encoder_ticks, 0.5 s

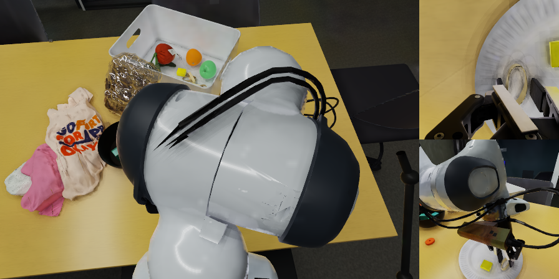R joints -14 4 -20 -148 -27 156 -2, 369 -281 24, -4 -24 -97, 15 96 -25, 37. Camera -7 -8 820, 47 -9 -88, -19 -98 0
1888,2091,1815,360,1745,3827,2026,37

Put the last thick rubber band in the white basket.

1889,2062,1816,361,1751,3797,2018,0
